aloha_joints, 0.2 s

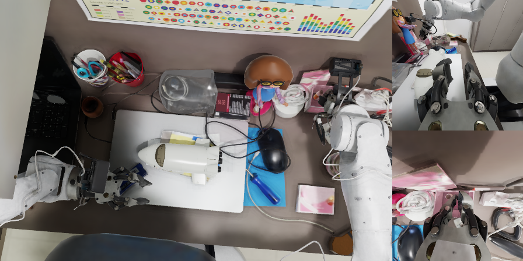R joints -57 -47 69 -83 -45 12 53, 574 -392 58, 67 -2 -74, -2 -100 0, 4. L joints 54 -31 -17 -100 67 -37 41, 262 63 134, -3 -100 0, -100 3 0, 29. Camera 203 -59 1029, 23 2 -97, 9 -100 0
[0.938, -0.543, -0.301, -1.746, 1.177, -0.646, 0.723, 0.24, -0.988, -0.818, 1.203, -1.443, -0.789, 0.204, 0.931, 0.03]

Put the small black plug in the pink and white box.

[0.938, -0.543, -0.301, -1.746, 1.177, -0.646, 0.723, 0.25, -0.988, -0.821, 1.201, -1.439, -0.789, 0.202, 0.929, 0.00]
